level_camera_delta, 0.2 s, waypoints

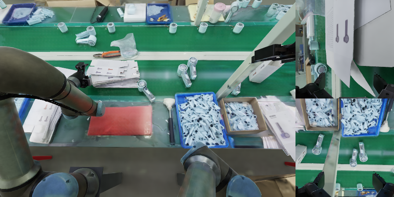R 365 329 303, 1 87 49, -100 1 0, 88. L -397 708 568, 8 51 86, -4 86 -51, 87. Camera 767, -1 89 46, 100 1 0

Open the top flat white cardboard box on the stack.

L493478505501499500499
